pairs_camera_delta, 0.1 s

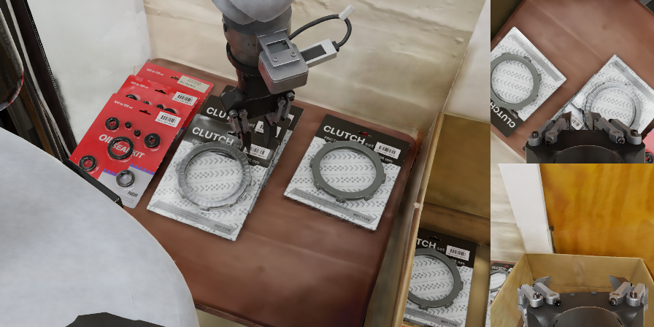R 421 70 460, 21 -29 93, 97 21 -15, 90. L 17 -25 835, 1 57 82, -93 30 -20, 26. Camera 731, 0 -60 -80

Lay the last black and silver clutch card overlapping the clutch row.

L: position x=+27 y=+3 z=+6 rotation rx=-0.6 ry=+0.3 rz=+0.4 grip=+1
